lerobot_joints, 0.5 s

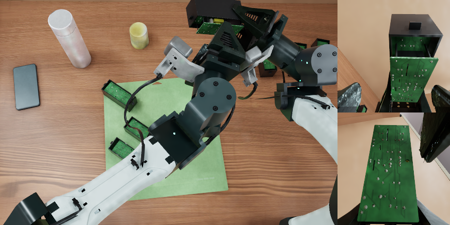R joints 5 98 58 66 -52 -62, 429 -88 368, 49 82 29, -3 -32 95, 40. L joints -51 89 66 20 -39 -74, 379 -52 364, 98 -19 -4, -3 -33 94, 68. Camera 45 49 863, 35 -1 -94, -2 -100 1
{"right_j1.pos": 5.4, "right_j2.pos": 98.4, "right_j3.pos": 57.6, "right_j4.pos": 66.5, "right_j5.pos": -52.3, "right_j6.pos": -62.2, "right_grip.pos": 42, "left_j1.pos": -51.3, "left_j2.pos": 89.0, "left_j3.pos": 66.2, "left_j4.pos": 20.1, "left_j5.pos": -39.2, "left_j6.pos": -73.7, "left_grip.pos": 72}

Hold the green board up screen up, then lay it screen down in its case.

{"right_j1.pos": 5.4, "right_j2.pos": 98.4, "right_j3.pos": 57.7, "right_j4.pos": 66.5, "right_j5.pos": -52.3, "right_j6.pos": -62.2, "right_grip.pos": 31, "left_j1.pos": -50.2, "left_j2.pos": 89.8, "left_j3.pos": 68.7, "left_j4.pos": 19.9, "left_j5.pos": -37.9, "left_j6.pos": -73.8, "left_grip.pos": 72}
